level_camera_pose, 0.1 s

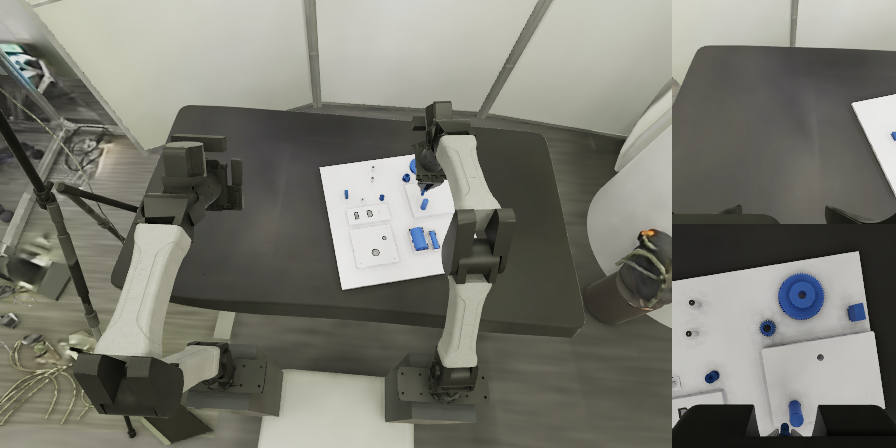R 227 828 545, 0 95 32, 100 -1 1, 9. L -245 702 444, 3 66 75, 100 1 -5, 73. Camera 934, 0 88 47, 100 0 0
R557707386500595532600499501009 L439675361503566575600501495073

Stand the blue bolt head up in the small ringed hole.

R550703380498594533600499509000 L439676361503566575600501495073
